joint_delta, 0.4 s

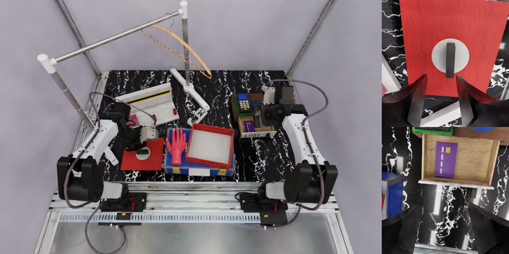R joints -4 78 66 -48 -8 -10, 311 -305 159, 52 9 -85, 15 -99 -1, 67. L joints -5 78 55 -61 24 81, 232 251 88, 6 -42 -90, -100 -6 -4, 41. Camera -171 12 947, 50 0 -86, 0 -100 0

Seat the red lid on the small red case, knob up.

R500500500500500500501 L494505482497502499499
